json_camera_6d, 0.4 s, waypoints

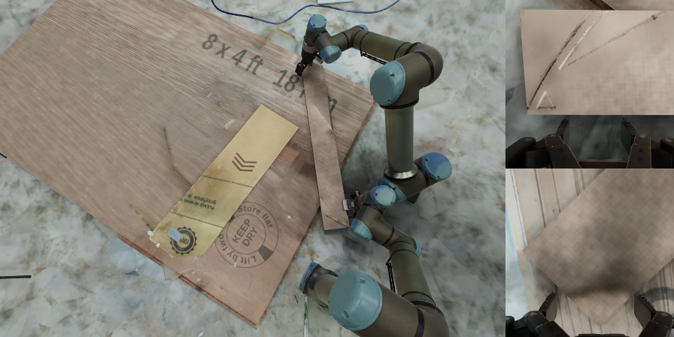R 270 -518 1408, 1 27 96, -64 74 -20, 87. L 438 182 1194, 0 28 96, -7 -96 28, 61. Camera 1212, 0 -28 -96
{"right": {"position": [0.270, -0.518, 1.408], "rotation": [0.764, 0.618, -0.183, -0.645, 0.737, -0.203], "gripper": 0.087}, "left": {"position": [0.438, 0.182, 1.194], "rotation": [-0.998, 0.066, -0.021, -0.070, -0.958, 0.279], "gripper": 0.061}}

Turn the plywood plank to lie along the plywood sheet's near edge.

{"right": {"position": [0.276, -0.512, 1.409], "rotation": [0.751, 0.633, -0.188, -0.660, 0.719, -0.215], "gripper": 0.087}, "left": {"position": [0.429, 0.184, 1.196], "rotation": [-0.997, 0.068, -0.022, -0.071, -0.957, 0.280], "gripper": 0.062}}
